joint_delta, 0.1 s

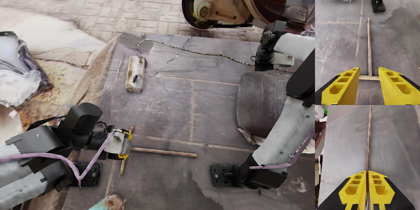R joints -16 137 105 -35 31 82, 492 -543 22, 18 -59 -79, -93 16 -33, 5. L joints -41 54 22 -26 36 43, 97 96 75, -7 -72 -69, -100 9 0, 39. Camera 54 -10 548, 39 1 -92, 1 -100 0

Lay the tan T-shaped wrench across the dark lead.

R485504505506504483495 L500500500500500500501
